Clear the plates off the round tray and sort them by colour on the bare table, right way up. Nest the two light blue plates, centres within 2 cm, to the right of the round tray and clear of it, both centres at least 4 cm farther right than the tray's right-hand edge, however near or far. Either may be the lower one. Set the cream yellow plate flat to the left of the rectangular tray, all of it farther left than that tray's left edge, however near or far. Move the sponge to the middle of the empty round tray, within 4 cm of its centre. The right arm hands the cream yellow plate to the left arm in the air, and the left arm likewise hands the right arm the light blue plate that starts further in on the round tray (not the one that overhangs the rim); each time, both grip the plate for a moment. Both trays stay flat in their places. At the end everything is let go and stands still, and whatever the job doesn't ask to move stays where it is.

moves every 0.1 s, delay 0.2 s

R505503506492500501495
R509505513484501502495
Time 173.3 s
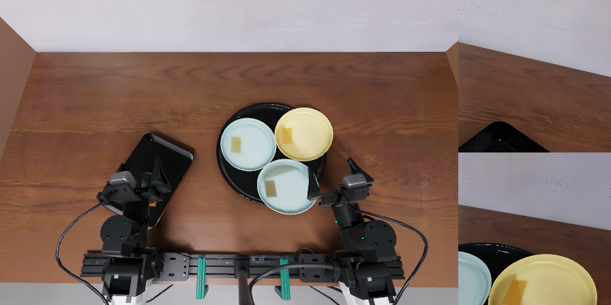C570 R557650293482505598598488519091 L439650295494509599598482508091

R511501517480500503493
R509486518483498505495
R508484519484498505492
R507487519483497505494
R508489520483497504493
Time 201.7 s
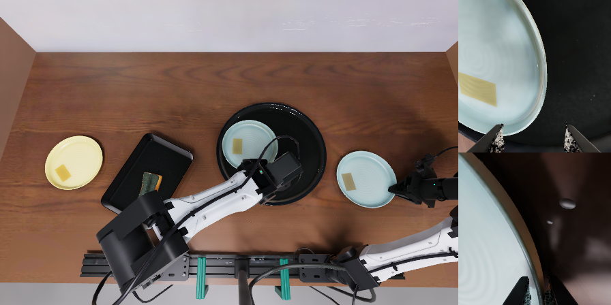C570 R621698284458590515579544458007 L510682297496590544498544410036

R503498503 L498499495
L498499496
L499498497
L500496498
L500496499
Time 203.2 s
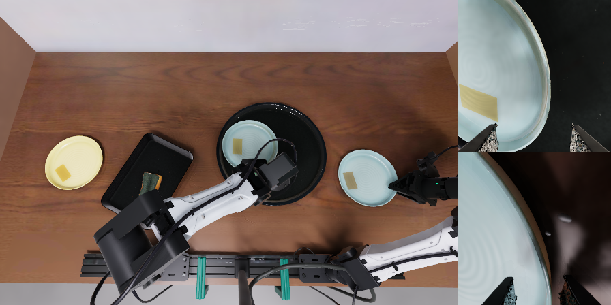C570 R622697285458589518579546460023 L512685299502589546500546411043

R513466495500500495500 L499526507
R505461502501496493500 L499523505
R494458507501493493500 L499522504
R479467508500493496500 L499519502499501503500
R467478511499493498500 L498516501499501503500
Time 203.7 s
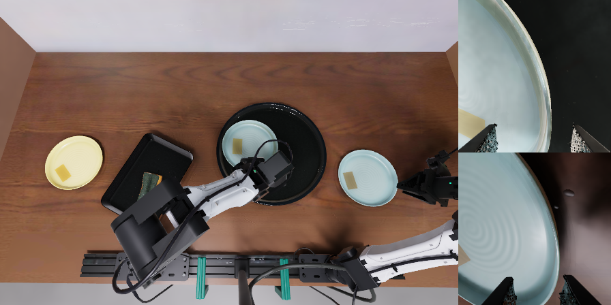C570 R623688284456588517578547459023 L512693302501589546500546411043

R467488507498495500500 L498513500
R465490506497495501506 L499512500
R466489509498494500505 L499512500
R463486514499493499500 L499511500
R460484515500493499500 L499509500
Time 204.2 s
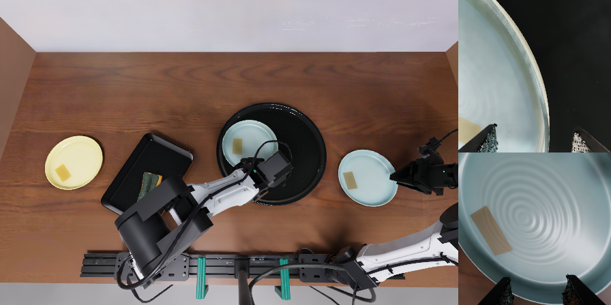C570 R614681289456589513583546467027 L512695303501589546499546411043

R459484514499493499505 L499508500499500501460
R459484513499493499500 L499508499498500501460
R458484513498493500500 L499506499499500501480
R459484513499494500500 L499502501
R460483514499494499500
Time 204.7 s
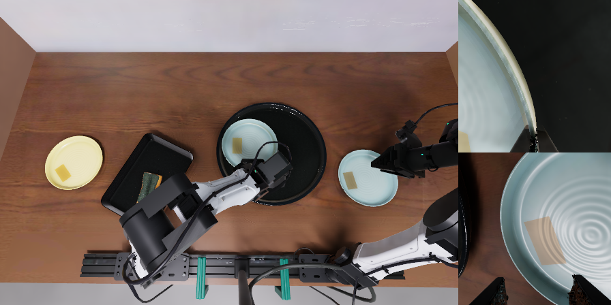C570 R600676298455589508587545480033 L511697302501589545498545411003

R461481516500494498500
R465480516501494498506 L503487503501499498498
R469480516502495498506 L507473506502499497498
R475481513502497498500 L510465508503499495498
R471481514501496498500 L512456509504500494498
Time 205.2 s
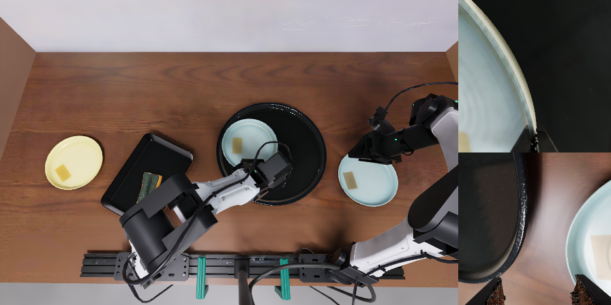C570 R584673304454589501588546490037 L511697302500590544498544410003

R467480515501495498500 L511450509505501493498
R462480518501494498500 L514446508506505492498
R461482517500494498500 L515445506506509492498
R462485517500494499506 L510455499504513495498
R463488516498494499506 L505465495502516497498
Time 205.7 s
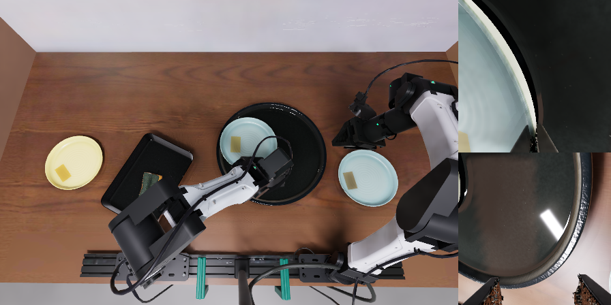C570 R571666312455589499589545500038 L510691301500591542495542410003

R475494510497497499500 L504473496502512498498
R477496509498497499500 L501477494501512499498
R478497508498497499500 L501478494501511499498
R476497508498497499500 L502477495501511498498
R481498505498498499500 L503477497502509497498
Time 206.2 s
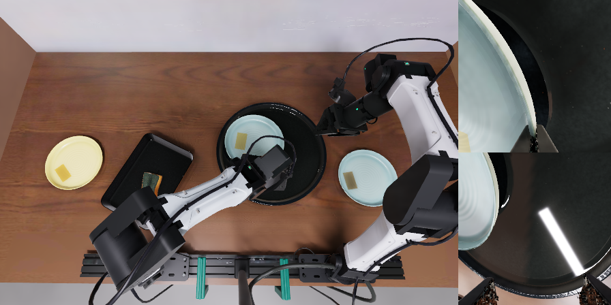C570 R559662318455589496589545509044 L511684300506591541482542411003

R485502502 L503481497502508497498
R488506500498500498500 L502484496501507498498
R488508499 L502484497501506498498
R489510499497499499500 L503484498501506497498
R490511498497500499500 L503483498502505497498
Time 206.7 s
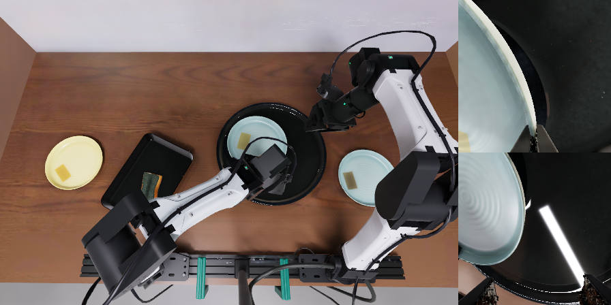C570 R552661320455589493588545512044 L511683298509591539473540413003

R491512498497500499500 L503483498502505497498
R490511498 L503483498502505497498
R490512496497500499500 L503483498502505497498
R493511495496500499500 L503483499502504497498
R495510493496500498500 L503483499502502497498
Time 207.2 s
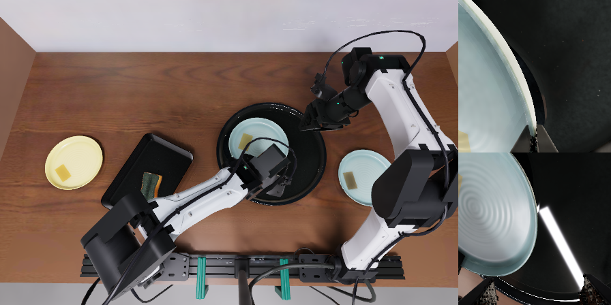C570 R550663322455589494588545513044 L511683298510592538469539414003

R497509494496500498500 L503483500502501496498
R497508494497500498500 L503483500502501496498
R497508494497500498500 L503485501502501496498
R497508494497500498500 L502491500
R498507495497500498500 L501497500
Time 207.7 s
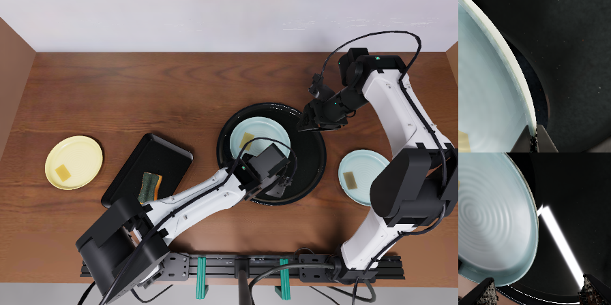C570 R549664321455589493588545513044 L512679298513591539468541415003

R500505497
R502503498
R502503499
R501501499
hold
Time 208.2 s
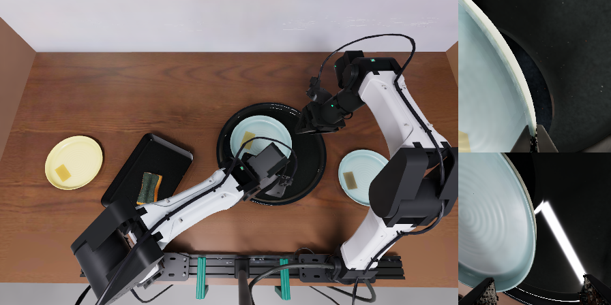C570 R548665320456590491589544512044 L512679297514591539468541415003

hold
hold
R495510501501500501507
R489519501502500501507
R490515499
R490512497
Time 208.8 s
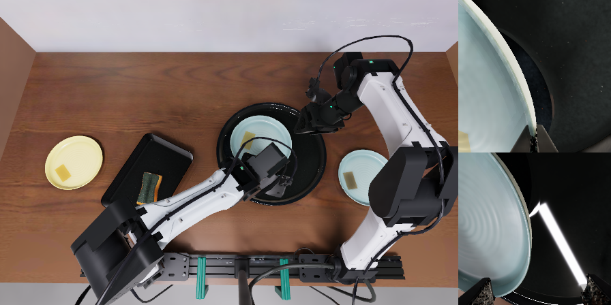C570 R548668321457590492589544513049 L512679297514591539468541415003

R491512500
R491512499
R492510498
R493509499
R494509499
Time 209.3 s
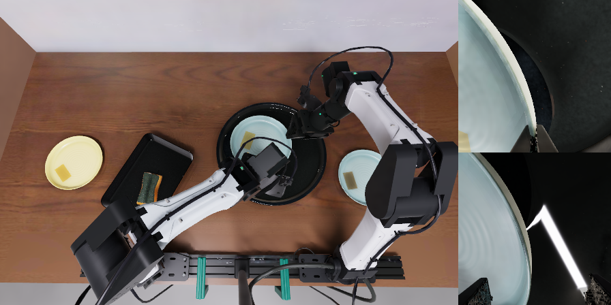C570 R544675320457590492589543513050 L512679297514591539468541415003

R494508499
R495506499
R495505499
R495506499
R495505499
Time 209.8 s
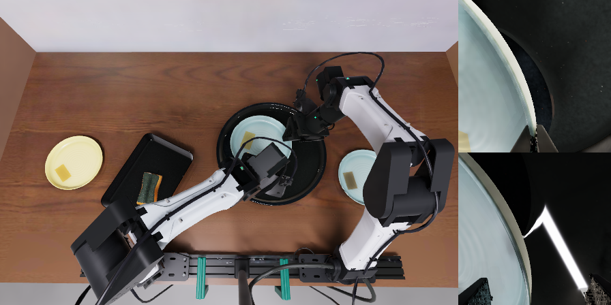C570 R542678320457590492589543513050 L512679297514591539468541415003

R496503499
R497501500
R498499500
R498499500
R498499500
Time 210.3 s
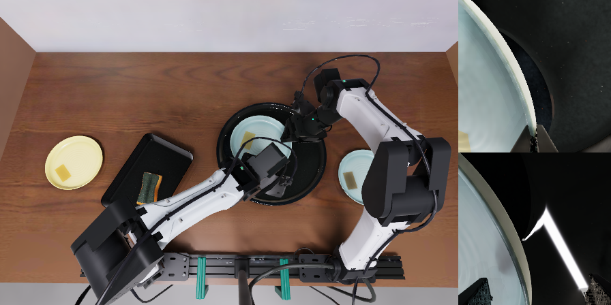C570 R542680320457590492589543513050 L512679297514591539468541415003

R498499500
R498499500500500502460
R498499500500500502460
R498499500500500502471
R500500501500500501488
R502501501
R503501501
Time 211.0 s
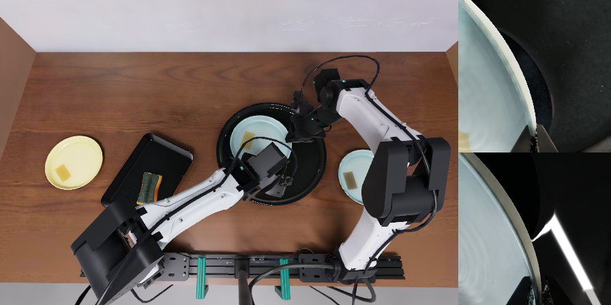C570 R540680320455589492588546512004 L512679298514591539468541415003

R503501501
R503501501
R502501500
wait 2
R502501500
L500499500500500500536
L500499500500500500536
L505492498501500498521
R497496501 L509487496501499497500
R497496501 L503476492501497497500
R497496501 L494468487501495498500
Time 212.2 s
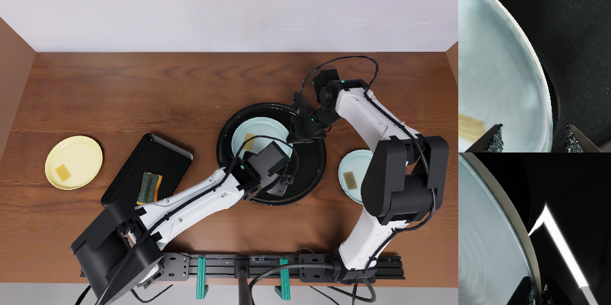C570 R541681319457590491589543513004 L513677298515590540468543415037

R505493499502502501496 L483479488499491498500
R514491497503503501496 L478492494499488498500
R521489494505504500496 L472506496496485500500
R525483496507504500496 L465515494494484503500
R528482493507505499496 L458518492492480502507
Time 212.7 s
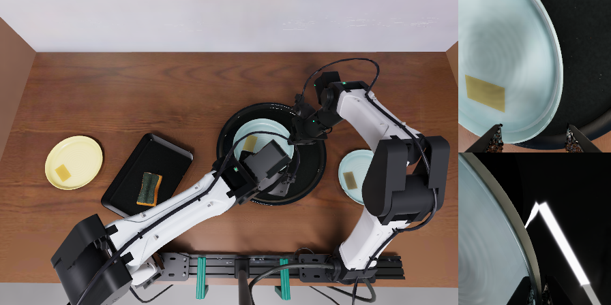C570 R544682318457590491589544511004 L511667296517590541476544413037

R533486488505507499496 L455517490491477500507
R536491484503508499496 L454514491491475499507
R538493484503508498496 L454514490491475499500
R538493484504508498496 L455515489490475498505
R538492483504508497496 L456516488490475498500
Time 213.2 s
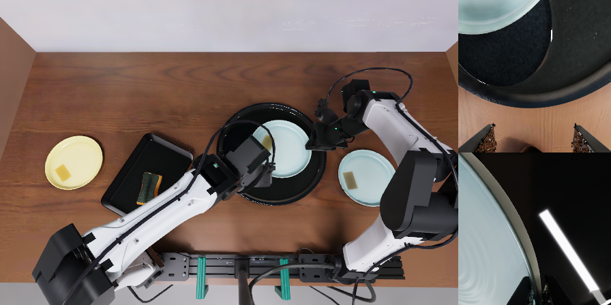C570 R556680313456590497590544502004 L497667296508592538500538408046

R537492481503508497496 L457515487489474497505
R536493480501507497496 L458515487489474497500
R537494479501507498496 L458516486489474497505
R537494480501507498496 L459516486489475497500
R535496479500507498496 L459516485489475497505
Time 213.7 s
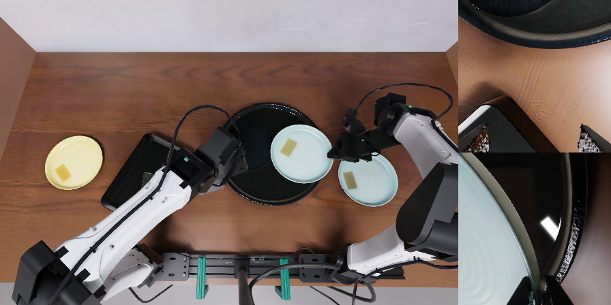C570 R574680305457590504590543489004 L478668295500595531536529411054

R533497481500507498496 L460515485489475497500
R533498480500507498496 L460515484489475496505
R534498480500507498496 L461516484488475496500
R534497479500507498496 L462516484488475496505
R534498480499507498496 L464516484488476496500
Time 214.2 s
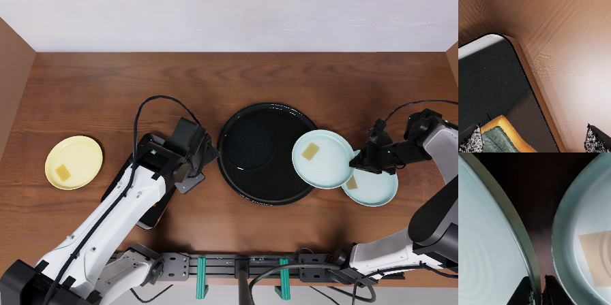C570 R589681298458591509588542477004 L461668294496597523566520427061

R534498480499507499496 L465515484489476495505
R535498481499507499496 L465514484489476495500
R538499482499507498496 L466514484489476495505
R540500485499507498496 L467513485489476495500
R538502488500505498496 L471514487489478495505
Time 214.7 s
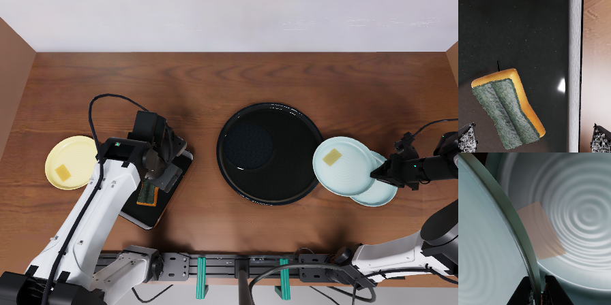C570 R601681291460591513584542466004 L446669292495599513586511450068

R534504491500503498496 L476514489490481495500
R528504493500502498496 L481511492492484495500
R519501497 L490508495494490496500
R516502499 L495511496495493496500
R515503500 L498515495495495497500
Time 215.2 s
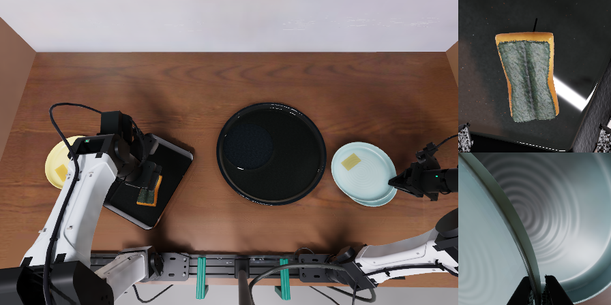C570 R614684286461591516581542459004 L433671289497600504597504476073

R516504500 L497517494495495497500
R516503500 L498517493495495497500
R515502501 L498518492495495497500
R515502501 L499520491494496497500
R515503501500501498496 L500522489494496497500
